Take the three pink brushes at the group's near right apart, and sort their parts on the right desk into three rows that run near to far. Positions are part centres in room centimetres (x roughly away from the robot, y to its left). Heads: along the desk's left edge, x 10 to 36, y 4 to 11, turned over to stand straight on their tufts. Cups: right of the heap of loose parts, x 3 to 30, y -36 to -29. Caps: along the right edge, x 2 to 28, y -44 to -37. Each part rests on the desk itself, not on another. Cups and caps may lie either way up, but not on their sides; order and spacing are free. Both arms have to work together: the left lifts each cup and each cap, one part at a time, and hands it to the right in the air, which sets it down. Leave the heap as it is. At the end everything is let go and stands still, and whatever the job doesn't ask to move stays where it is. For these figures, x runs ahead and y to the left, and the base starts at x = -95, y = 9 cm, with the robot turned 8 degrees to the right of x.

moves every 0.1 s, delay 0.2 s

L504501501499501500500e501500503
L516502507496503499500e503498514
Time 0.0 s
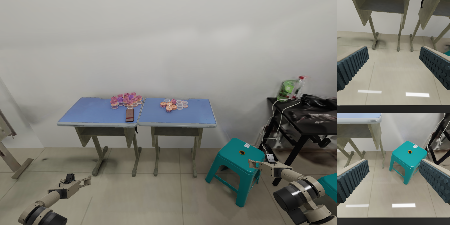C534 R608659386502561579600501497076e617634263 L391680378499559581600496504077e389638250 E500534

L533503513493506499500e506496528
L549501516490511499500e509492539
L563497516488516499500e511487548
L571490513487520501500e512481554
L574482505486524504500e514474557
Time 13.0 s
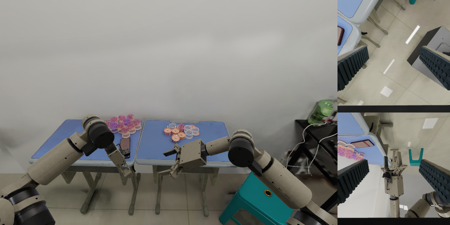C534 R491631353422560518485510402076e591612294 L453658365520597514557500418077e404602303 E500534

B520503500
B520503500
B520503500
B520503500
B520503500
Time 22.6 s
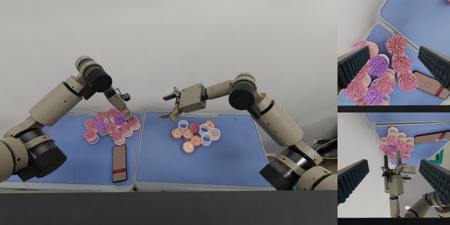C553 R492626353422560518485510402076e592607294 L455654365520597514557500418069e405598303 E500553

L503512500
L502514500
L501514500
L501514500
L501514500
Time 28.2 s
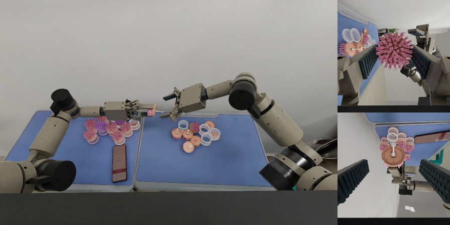C553 R492626353422560518485510402076e592607294 L486633354599506509507400495050e406617285 E500553

Le495501500
hold
hold
hold
R495504501500500500489
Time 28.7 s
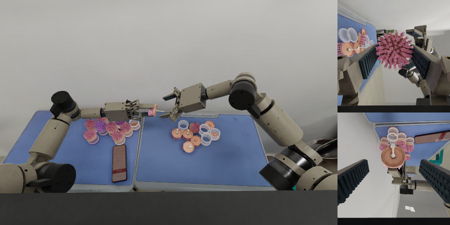C553 R492626353422560518485510402076e592607294 L487632354599504510505400496050e405618283 E500553

R491508502500500500489
R490509502500500500492
R489509503
R489508503
R491507502e499495503
R493506502e501495504
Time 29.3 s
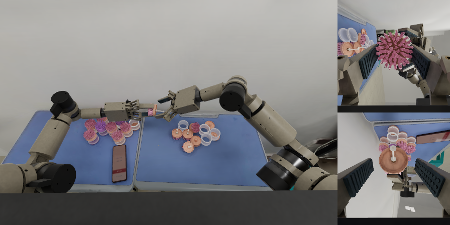C553 R488630354422560518484510402066e589606293 L487632354599504510505400496050e405618283 E500553

R494506503 Le493501501
R496503501500499500469 Le493501501
R499501500500499500469
R500500500500500500477
R500500500500500500486
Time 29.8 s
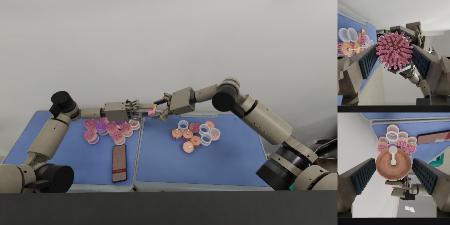C553 R484632355422560518485510402054e587605294 L486632354599504510505400496050e404619283 E500553

R500500500500500500486
R500500500500500500486
L500500500500500500517
L500500500500500500517
L500500500500500500513
hold
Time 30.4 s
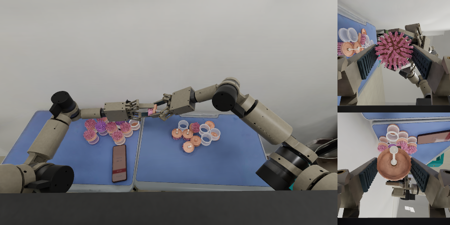C553 R484632355422560518485510402050e588605294 L486632354599504510505400496057e403619283 E500553

hold
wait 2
R504497498501499499490 L496500500
R509495497503498499490 L491500499
R506500498508493497490 L489500499
R501505498511488494490 L489501499500500501500
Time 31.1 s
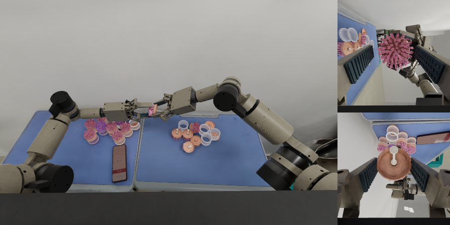C553 R486632354422560517487511402050e588605295 L485632354599504510505400496065e403619283 E500553

R499507498512487494490 L489503499501499505500
R498507498513488494490 L489504498501499507500
R498508498512488494490 L490505497501499508500
R498508498512487494490 L491506498501499509500
R497508498513487494490 L491507498501499509500
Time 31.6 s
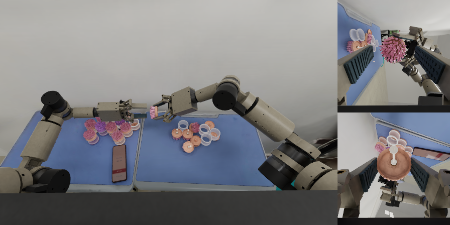C553 R486634353425564514510533406049e589602296 L479633353599512511513401495065e400621281 E500553

R497508498513488494490 L491506498501498509500
R497509498512488494490 L491506497501498510500
R497509498512487494490 L491507497502499510500
R497508498513487494490 L491507498502499510500
R497508498513488494490 L490506498501499510500
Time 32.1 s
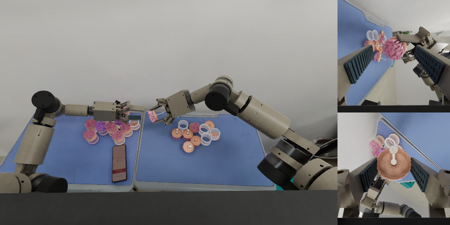C553 R484640352430570513539553424049e586599298 L474637352594531515532406493065e398623278 E500553

R497509498512488493490 L490506497501499510500
R497509498512487493490 L491506497501498510500
R497508498513487494490 L491506498501498510500
R497508498512488494490 L491507498502499510500
R497509498512488494490 L491506498502499510500
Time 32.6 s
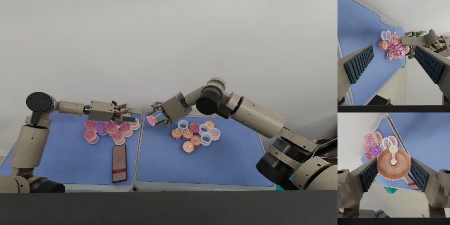C553 R483644350435575514561562451049e583597298 L469640351586548518550414493065e396624277 E500553

R497508498513487494490 L491506497501498510500
R498508498513487494490 L491506497501498510500
R497509498512487494490 L491506498501499510500
R497509498512487494490 L491506498501499510500
R497508498512488494490 L491506498502499510500
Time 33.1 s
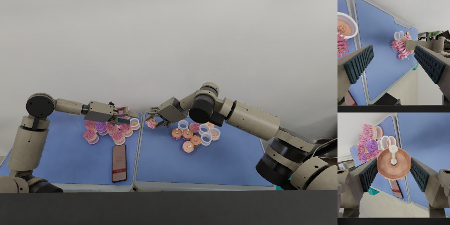C553 R481648349439578517575563480049e581596298 L464643350575562521565424492065e396624277 E500553

R497509498513488494490 L491506498502499510500
R497509498513487494490 L491506498501498510500
R498509498512487494490 L491505498501498510500
R498509498512488494490 L491505497501499510500
R497509498513488493490 L491505498501499510500
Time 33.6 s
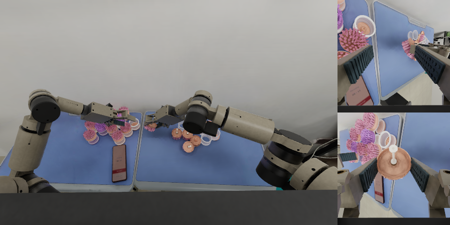C553 R480653348444580522583555514049e580596297 L459647348561575525578438493065e396624279 E500553

R497510498513487493490 L491505498502499510500
R497510498512487494490 L491506498502499510500
R497511498512487494490 L491506498501498510500
R497512498512487494490 L491505498501498510500
R498512498512488494490 L491505498501499510500
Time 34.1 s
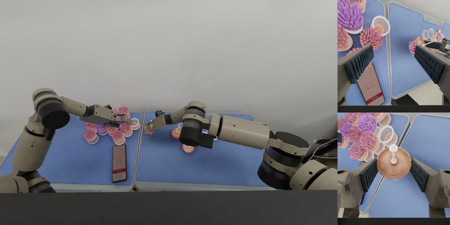C553 R478658347447580528581537546049e578597296 L453650347545585528589455494065e397623280 E500553

R498512498512489494490 L491505498501499510500
R498512498510489495490 L492505498501499509500
R499508499507493497490 L495503498501499506500
R500507500505495497490 L496503499501499505500
R500509499505495497490 L495504499501499506500
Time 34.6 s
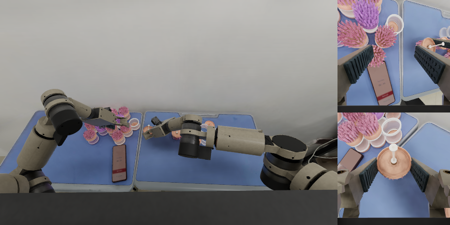C553 R477664346448579534571518568049e578599294 L449652346528591531596472495065e399622282 E500553

R499509499505495498490e499507494 L494503498501499506500e508500499
R499508499504496498490 L495503498501500506500e508500499
R499507499503496498490 L496503499500500505500
R500505500502497499490 L497502500500499503500
R500504500502499499490 L497501500501499503500
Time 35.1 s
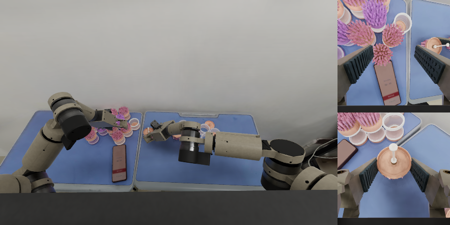C553 R477669346449578536566508575049e577601292 L446654345518593532598482496065e401622282 E500553

R500505500502499499490 L497502499501500504500
R500505500501498500490 L497502499500500503500
R501504500501498499490 L497502499500499503500
R501504500 L497502499500499503500
R499504500501499500490 L498501499500500503500
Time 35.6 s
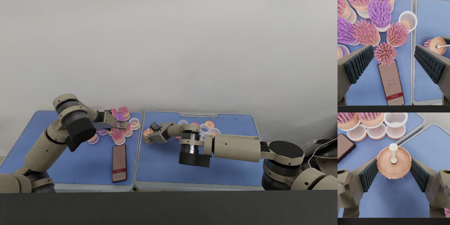C553 R477671346448577537563505577049e577602291 L444655345512594533599489497065e402621283 E500553

R499503500 L498501500
R500502499501499499490 L498501500501499501500
R500502500 L498501500501499502500e507502496
R500503500 L499501499e508502497
R500503500501499500490 L499501499500500502500
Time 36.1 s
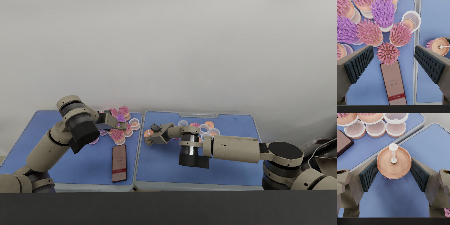C553 R477673346449577537562503578049e577603291 L443656345507594534600493498065e402621283 E500553

R500502500 L498501500
R501503500 L498501500500500502500
R500503500501499499490 L498501499
R500502500 L499501499500499501500
R500502500 L498501500500499502500
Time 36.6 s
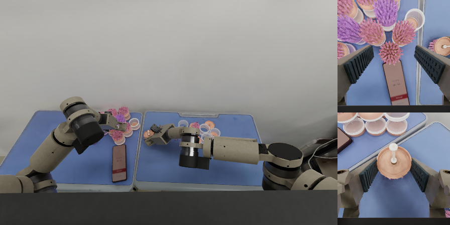C553 R477674346448577538561502579049e577603290 L442656345504594534600496498065e404621282 E500553

R500503500501499500490
R500503499 L499501500500500502500e506502497
L499501499e507502496
L500500499
hold
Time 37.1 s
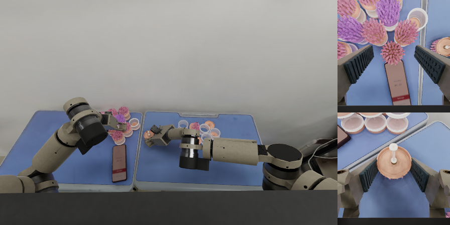C553 R477675346448577538560501580049e577604290 L441657344501594534600500499065e406621282 E500553

hold
hold
R500500500500500500515 L498506500
R500500500500500500515 L497511499501500500500
R500500500500500500513 L498513499
L499514499
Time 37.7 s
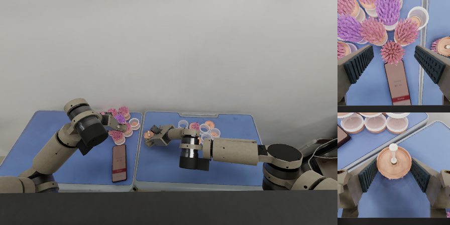C553 R477675346448577538560500580055e577604290 L441658344501594534600500499065e406622281 E500553

L499513499
R501495500 L499513499
R501489499499501500500 L499513499e503505491
R501489500 L499512499e504505491
R501490500499501501500 L501509499
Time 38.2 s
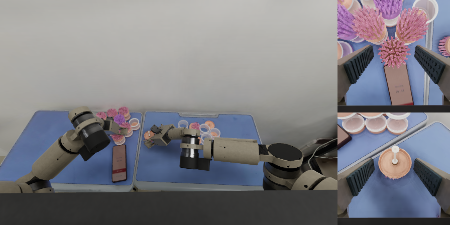C553 R477674346449577538560501580063e577603290 L441665344501594535600500499065e404625278 E500553

R501490499498502501500 L500506500
R501489499498502501506 L499503500500500501470
R501488499498502501506 L499501500500500501470
R502489500496504502505 L500500500500500500479
R502489500494506503500 L500500500500500500486
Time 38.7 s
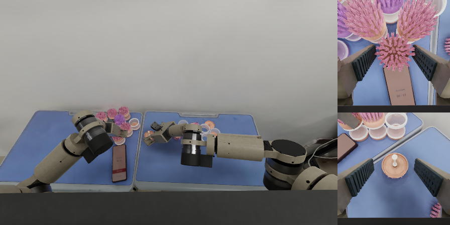C553 R478667345449577537563504578067e579602293 L440669344500594535600501499050e404626275 E500553

R502489500493507504500 L500500500500500500486
R502489500492508504500 L500500500500500500486
R503489500491509504500 L500494500
R502489500491510505500 L500488500500500499490
R502490501490510505500 L501486500
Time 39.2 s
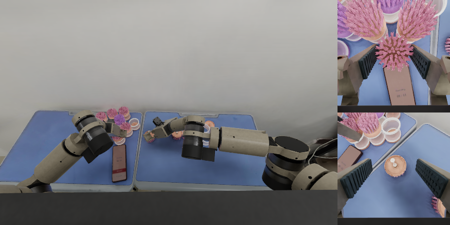C553 R479662345449579534571517568068e580600294 L440668344500594535600501499050e405626275 E500553

R502491500489510505500 L500487500e507498502
R502491501490511505500 L500487500
R502491501490511505500 L501486500500500498490
R502492500490510505500 L501486501
R503493501490510505500 L501487501500500498490
